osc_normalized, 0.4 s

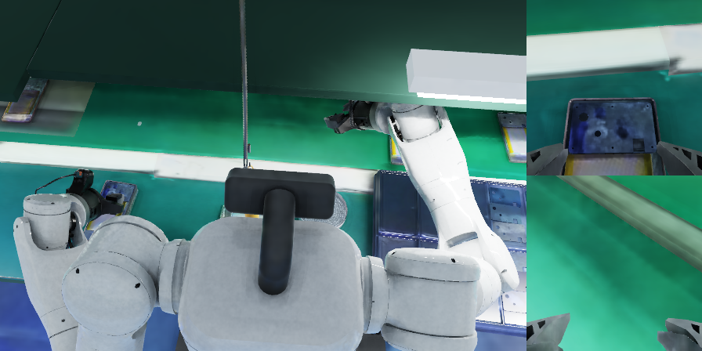R 569 -116 128, 55 54 -64, 71 -71 0, 57. L 324 403 76, 71 -5 -71, -8 -100 -1, 53. Camera -246 -12 1044, 56 5 -83, 10 -100 0

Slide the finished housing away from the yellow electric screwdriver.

[0.000, 0.000, 0.000, 0.000, 0.000, 0.000, -0.45, 0.281, -0.478, -0.015, -0.141, -0.060, -0.353, -0.32]
